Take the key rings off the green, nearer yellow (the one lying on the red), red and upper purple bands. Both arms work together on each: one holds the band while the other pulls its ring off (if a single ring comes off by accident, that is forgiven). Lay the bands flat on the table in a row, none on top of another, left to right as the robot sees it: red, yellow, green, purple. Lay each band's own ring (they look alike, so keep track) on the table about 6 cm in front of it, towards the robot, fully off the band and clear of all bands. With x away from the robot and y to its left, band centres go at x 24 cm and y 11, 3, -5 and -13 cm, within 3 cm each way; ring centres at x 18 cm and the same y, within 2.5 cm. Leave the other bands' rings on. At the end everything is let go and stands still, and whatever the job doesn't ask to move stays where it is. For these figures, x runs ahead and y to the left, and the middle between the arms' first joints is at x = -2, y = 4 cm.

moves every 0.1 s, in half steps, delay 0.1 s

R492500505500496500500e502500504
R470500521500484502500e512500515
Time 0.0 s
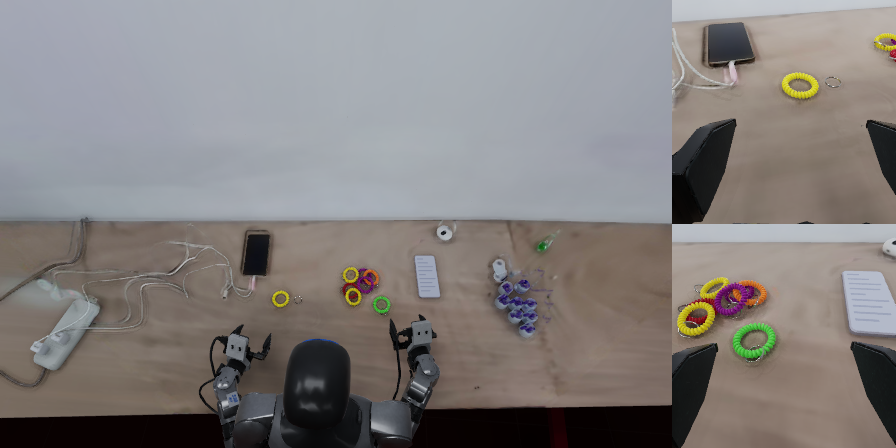C559 R553780344481533593598507518082e538769264 L449782335531531590595495469082e453768252

R440500540498468504500e526498534
R409502554494452503500e540494552
R389510554488440499500e549486565
R384522546481434494500e554476577
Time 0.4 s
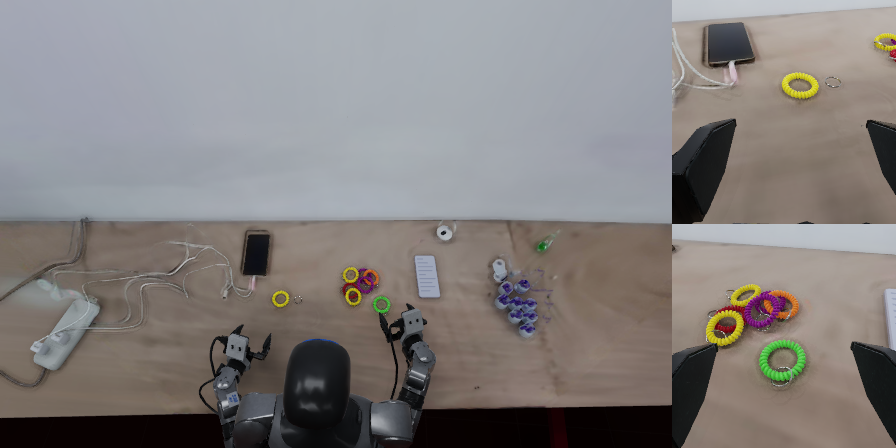C559 R542779351463533587592507537082e543768270 L449782335531531590595495469082e453768252

R397536533472434487500e555466585
R423548518466440477500e553452587
R465554508460450468500e551440583
R512554503458464460500e548432577
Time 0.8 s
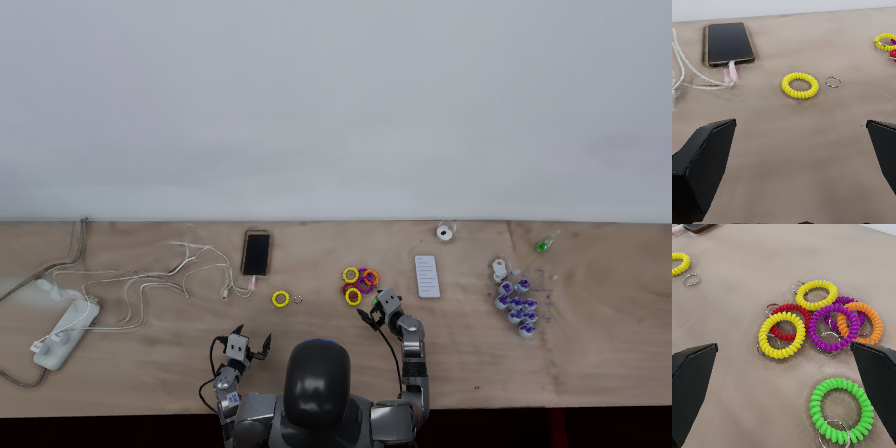C559 R526784357438550561572506569082e552762285 L449782335531531590595495469082e453768252

R557548504459480456500e541426568
R591534505463494456500e536424557
R609516507468506459500e531428543
R609500507474514464500e523436532
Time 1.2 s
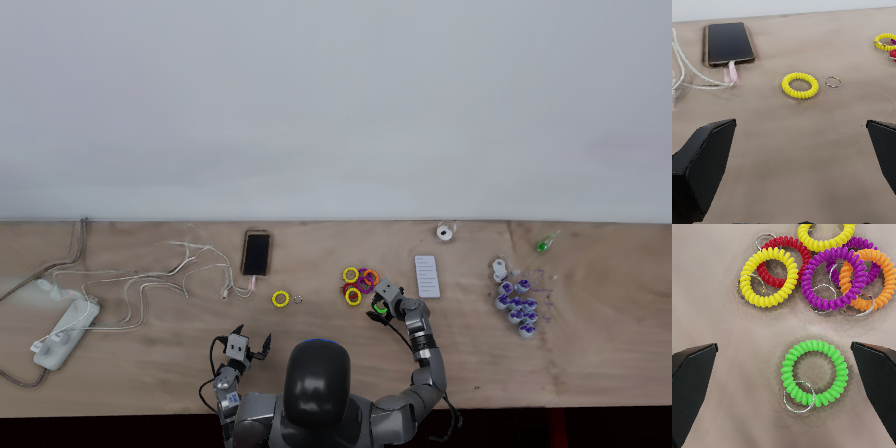C559 R538791358451579536563504578082e560748297 L449782335531531590595495469082e453768252

R595490506483518474500e516450520
R569488505490514483500e511466511
R537486506497510492500e507482505
R517486508502506498500
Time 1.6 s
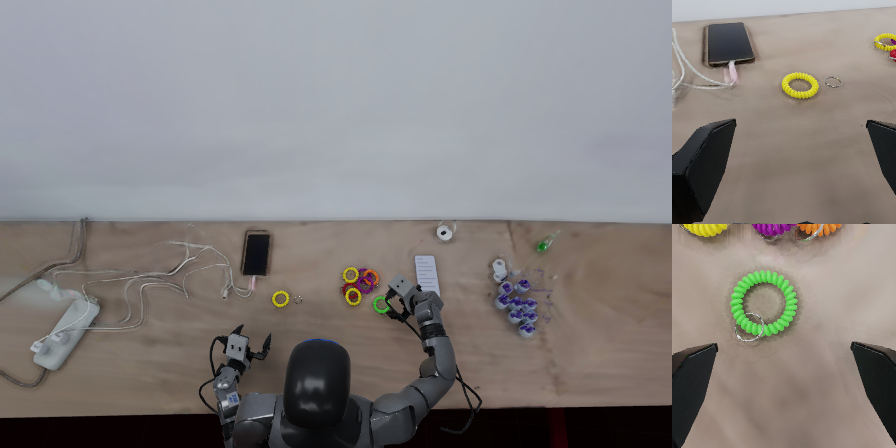C559 R549791358463587531568503574082e563742300 L449782335531531590595495469082e453768252

R511484511504504500500
R509484513506504499500
R511484513506504499500
R511484513506506499500
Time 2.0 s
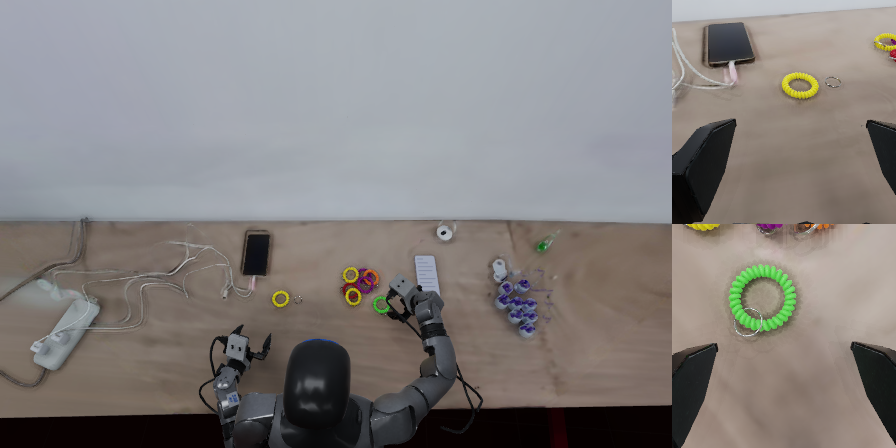C559 R550791357463588530568503573082e563741300 L449782335531531590595495469082e453768252

R507486511504504502500
R505490508
R503494506
hold
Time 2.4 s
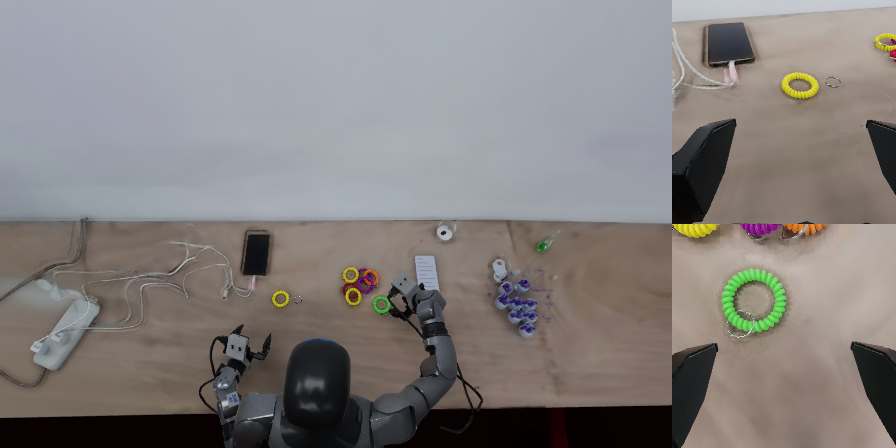C559 R551790359464587533569502572082e563741300 L449782335531531590595495469082e453768252

hold
hold
hold
R496502502 L506500501498502496500
R494506503 L512498503495506494500
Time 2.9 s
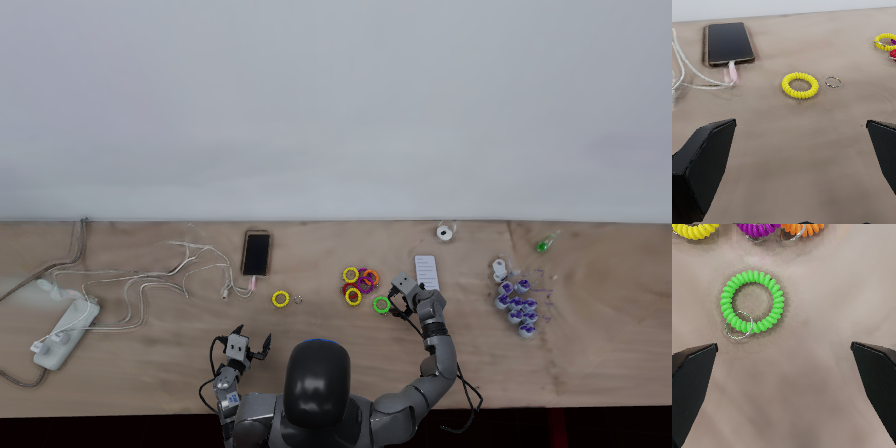C559 R551789359464587533569502572082e563741301 L449782335531531590595495469082e453768253

R487516507500500500475 L525496505491512487487
R481524512500500500475 L539490508490518481487
R477532514500500498464 L547490507485520475482
R482534516498500498477 L551490507483522474488
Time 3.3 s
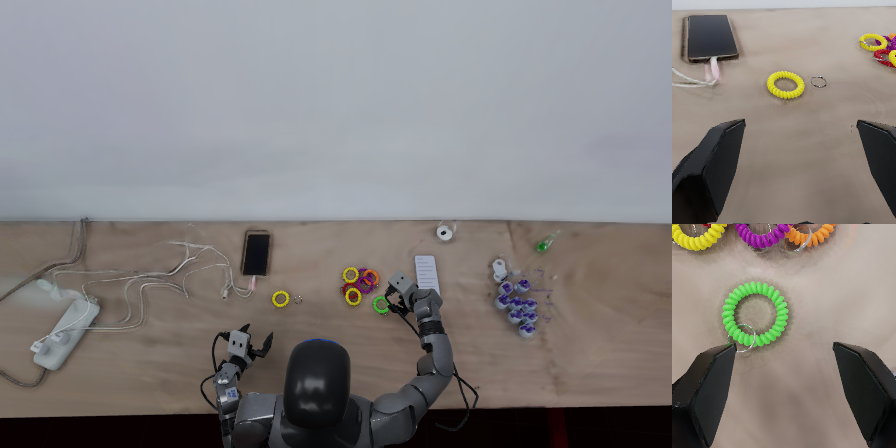C559 R548791361462586533569502572054e561742302 L453782336539534586592486464067e451769255

R479538514498498498471 L553490507483524474483
R483538514498498498481 L553492507483524474488
R485540512500498496490 L553492507483524474483
R489540509 L553494507481524472489
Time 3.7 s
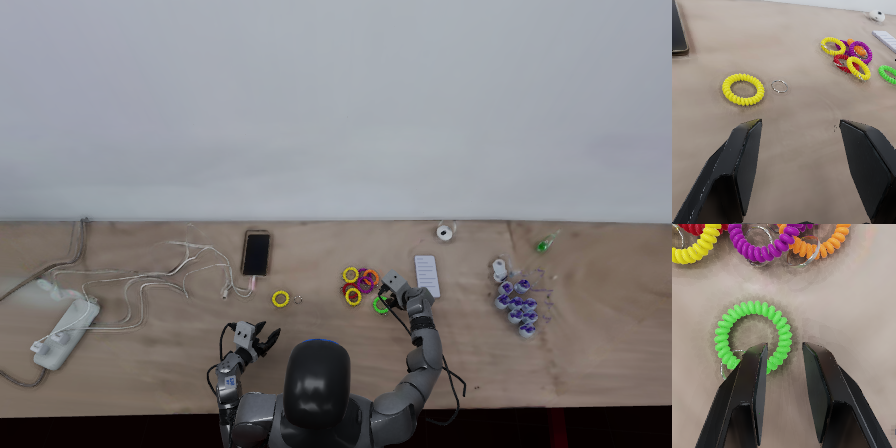C559 R544798364462586533569503572020e555743306 L462779338556534575582468453043e447770262

R492532505 L551494505479522472483
R496524502 L551494505479522472488
R498514500 L551494505481524474483
R498510498 L551494505481524474489
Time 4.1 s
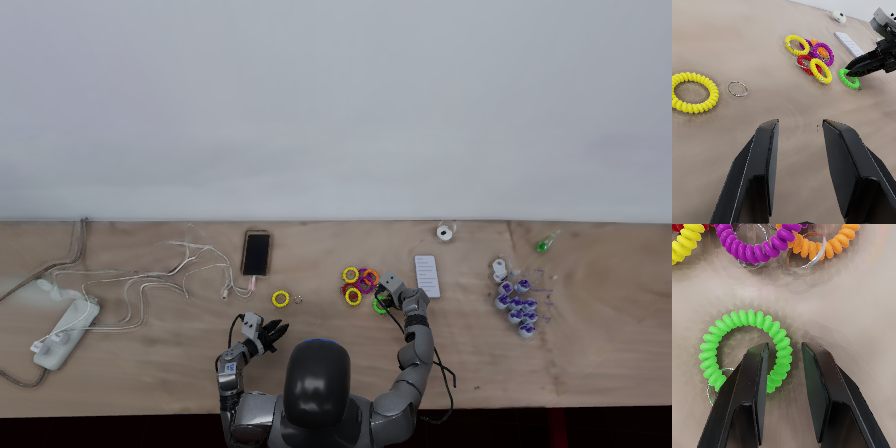C559 R543801366463586534570502572020e551744309 L471778339570532563570451448022e446771271

R498508496498498498480 L551492505481524472492
R498508496498498498480 L553492505481524472500
R495508494496498498492 L551492505481524472500
R495508494496498498493 L551490505481526474500
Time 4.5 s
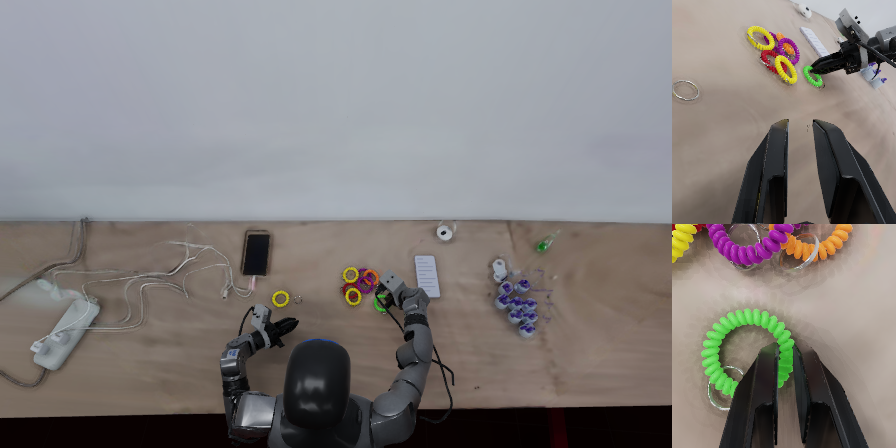C559 R543801366463586535570501571008e550744309 L479777341582526550554436445014e447771279

R497498492496498498493 L551490507481526474500
R497490490498498498493 L551490507481524474500
R486466485502500502493 L551488505481524472500
R478444486509504505493 L551486505483524472500
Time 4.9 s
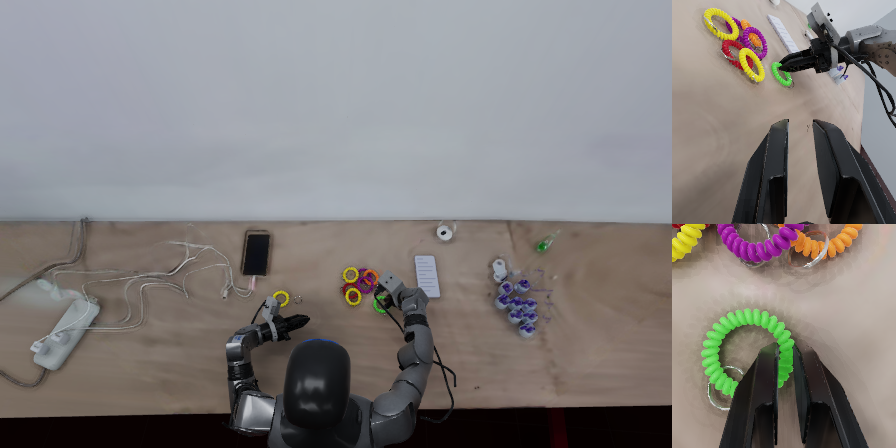C559 R543801364464588533569501572008e552744307 L486776342591519538538425446014e448771285

R448418487524508516493 L551486507483524472500
R422406486533512523493 L553486507483524472500
R408394485541514528493 L553484509483524472500
R406386488545516530493 L553482509485524471500
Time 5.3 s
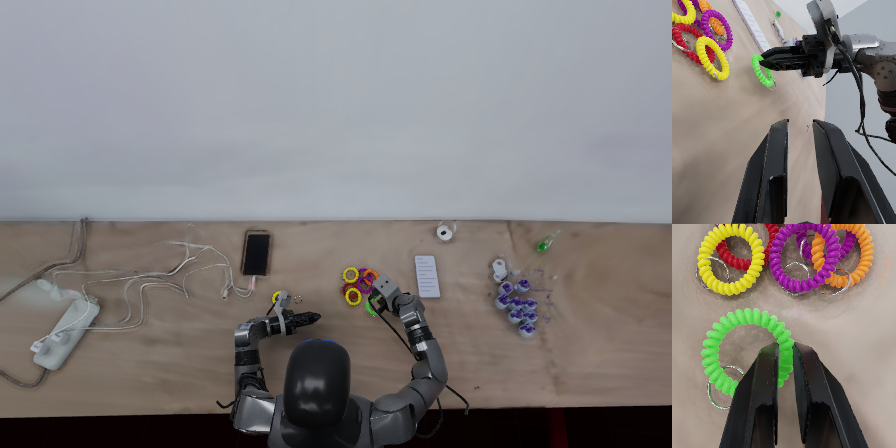C559 R533789360459579546573498568008e559749298 L495775343597507522517414452014e450769293

R412390487547516527493 L551484509488520477500
R418396486545516526493 L553486509490516481500
R443418492534514519493 L543488508495510488500
R463440494526510513494 L535490506499504494500
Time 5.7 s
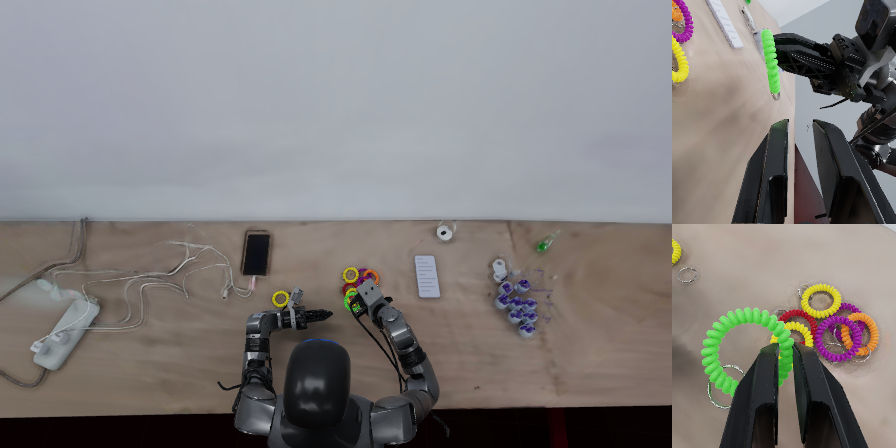C559 R518775358453560564578495562008e556756292 L503774344599498513504409458014e453767298

R488468497513508507494 L519492506
R496486498506504503494 L511490507
R502494500 L503488508
L503488506
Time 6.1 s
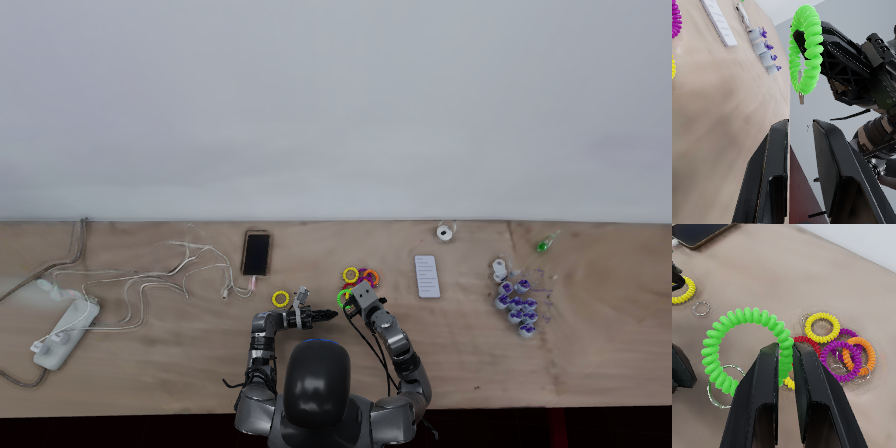C559 R515769357453553571581493559007e553759291 L506774344599497512502409459014e456767299

L503488506
L503488506
L503490506
L502494504
